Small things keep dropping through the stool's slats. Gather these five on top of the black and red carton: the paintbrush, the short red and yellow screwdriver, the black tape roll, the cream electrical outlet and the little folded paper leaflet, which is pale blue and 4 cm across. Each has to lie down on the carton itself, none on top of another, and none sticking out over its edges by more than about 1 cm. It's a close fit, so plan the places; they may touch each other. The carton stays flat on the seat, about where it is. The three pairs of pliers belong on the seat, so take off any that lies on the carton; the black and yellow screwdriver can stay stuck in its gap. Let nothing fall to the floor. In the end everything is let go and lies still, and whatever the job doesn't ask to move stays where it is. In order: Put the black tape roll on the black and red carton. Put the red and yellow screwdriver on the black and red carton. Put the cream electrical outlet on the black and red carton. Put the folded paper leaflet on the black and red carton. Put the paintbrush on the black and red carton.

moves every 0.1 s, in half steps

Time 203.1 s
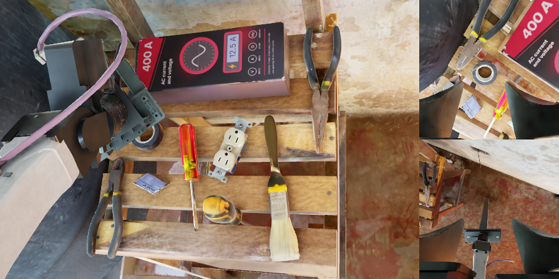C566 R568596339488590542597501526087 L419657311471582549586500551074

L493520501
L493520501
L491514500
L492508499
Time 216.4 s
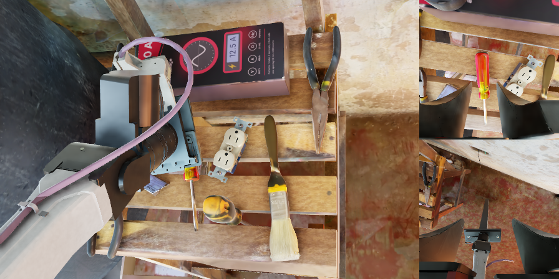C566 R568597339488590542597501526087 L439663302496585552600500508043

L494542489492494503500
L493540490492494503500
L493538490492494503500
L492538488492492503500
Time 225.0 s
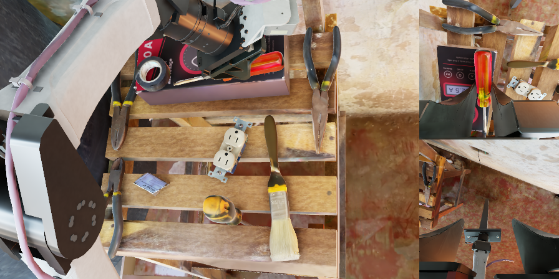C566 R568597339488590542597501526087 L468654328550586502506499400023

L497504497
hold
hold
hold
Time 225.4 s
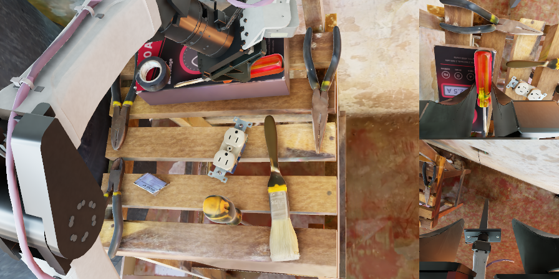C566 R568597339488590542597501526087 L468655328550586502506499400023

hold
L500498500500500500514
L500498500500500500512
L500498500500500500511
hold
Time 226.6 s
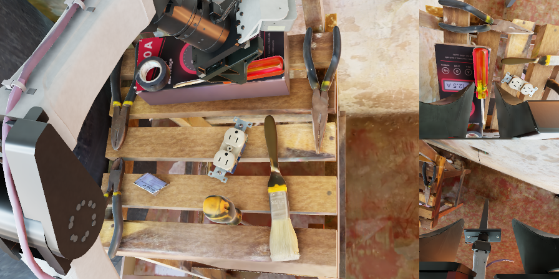C566 R568597339488590542597501526087 L468649326550587499506496400034

L497436501510470498500
L489460480507456499500
L482478461502448501500
L476496450497442503500
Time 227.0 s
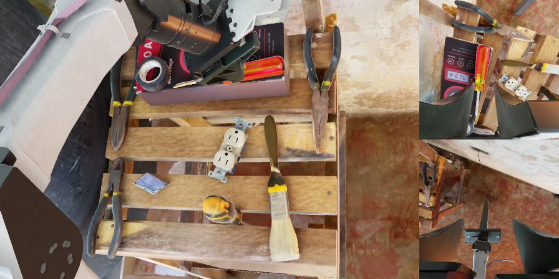C566 R568597339488590542597501526087 L467645324550585513523501403034

L473508451494440504500
L475514452494440504500
L479514454495440502500
L479514454497440503500
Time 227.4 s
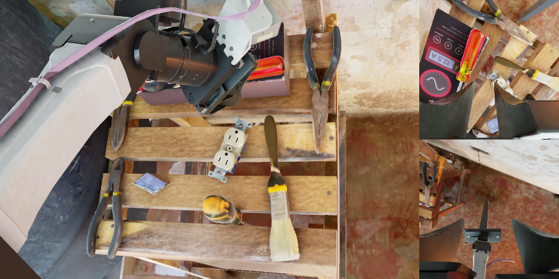C566 R568597339488590542597501526087 L464649316545586524548500412034

L478516455497440503500
L477518457497438503500
L476520461497438503500
L477520464498440504500
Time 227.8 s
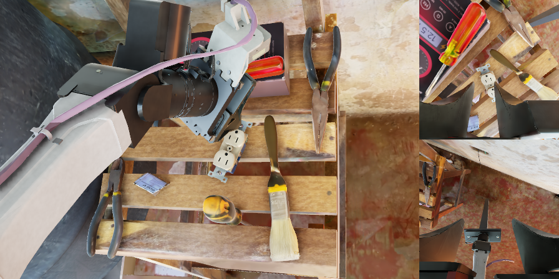C566 R568597339488590542597501526087 L461654309537587533569499427034

L478516471501444503500
L481510479501452503500
L482508486501460503500
L486508492503468503500
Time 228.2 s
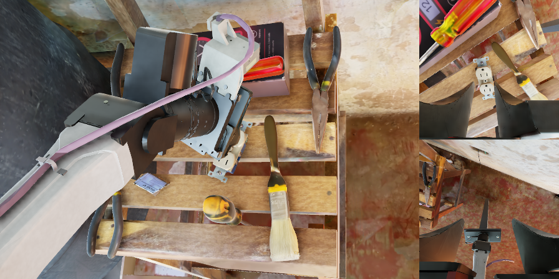C566 R568597339488590542597501526087 L459657305529588539581499442034

L488508493504472502500
L490506493504476502500
L490504493504476502500
L492504494504478502500
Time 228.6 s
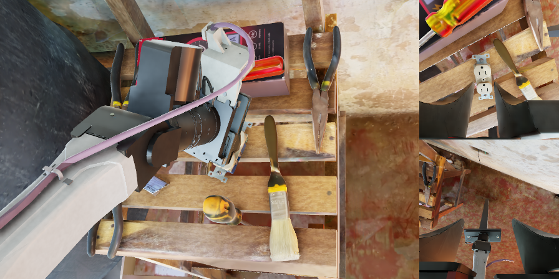C566 R568597339488590542597501526087 L459660303525588540586498449034

L491502496505480502500
L491496500505484502500
L492492503505488502500
L495490507505492502500
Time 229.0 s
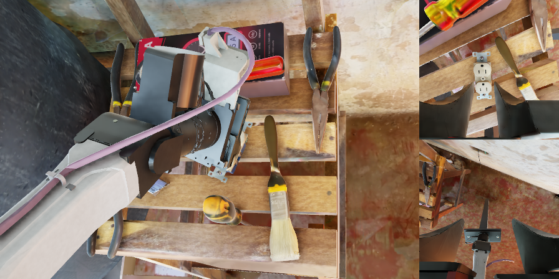C566 R568597339488590542597501526087 L458661302523588541588499453034

L496490505505492502500
L496490505505492502500
L496492505504494502500
L497496503
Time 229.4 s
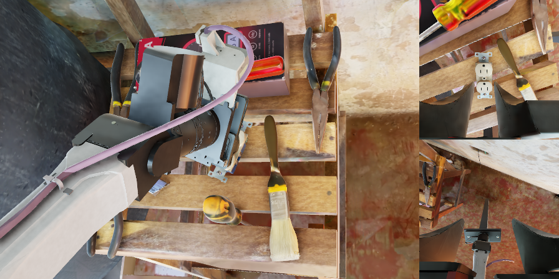C566 R568597339488590542597501526087 L458660302522587544590500456034

hold
hold
hold
hold
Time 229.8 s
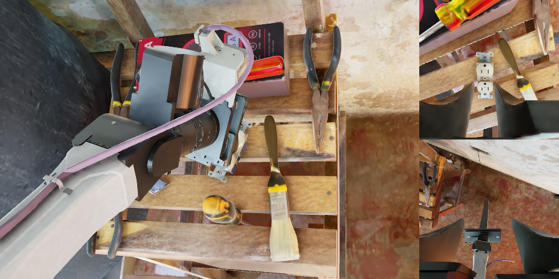C566 R568597339488590542597501526087 L457660302521587544590500456034

L502516501500502500517
L501528503500500500517
L499538497497500501510
L497544492495500502500
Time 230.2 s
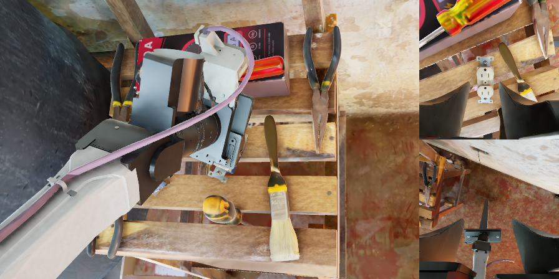C566 R568597339488590542597501526087 L458661304522585547590501456051

L497546492492502503500
L496542489492502503500
L497540492492502503500
L497538492492502503500
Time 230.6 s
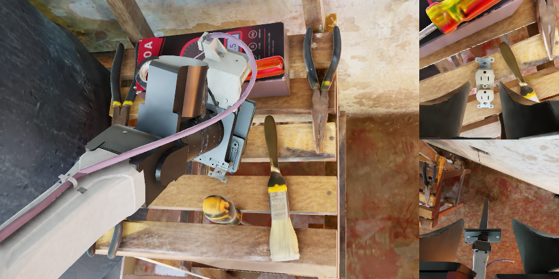C566 R568597339488590542597501526087 L458665304522585547590501456051

L497538492492500503500
L497536492492502503500
L497530492492502503500
L497524492492500503500
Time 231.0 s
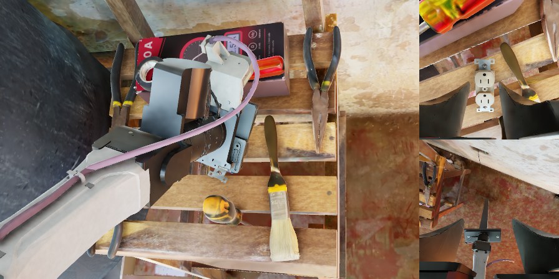C566 R568597339488590542597501526087 L458667304522586547590501456051

L497520492492502503500
L497520492494502504500
L497520492494502504500
L497520492492500503500
L497516492495500502500
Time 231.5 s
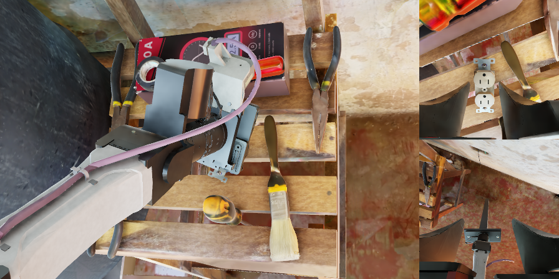C566 R568597339488590542597501526087 L458669303521587545590501456051

L498510495
L499504497
hold
hold
hold
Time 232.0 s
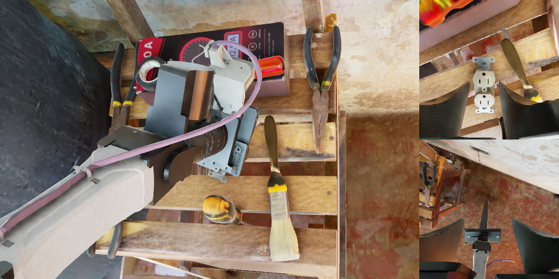C566 R568597339488590542597501526087 L457669303521587544590501456051

L502500501500500500460
L500500500500500500460
L500500500500500500466
L500500500500500500468
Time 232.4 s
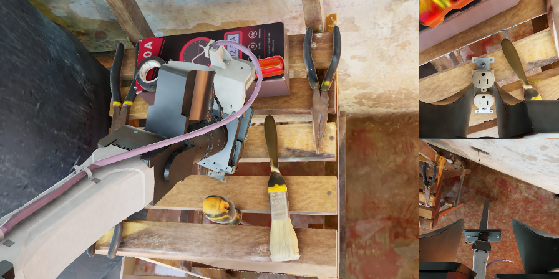C566 R568597339488590542597501526087 L458669303521587544590501456033

L500500500500500500468
L500500500500500500468
L500478500
L500456500
L500426504501516498490
L507398518508530497490
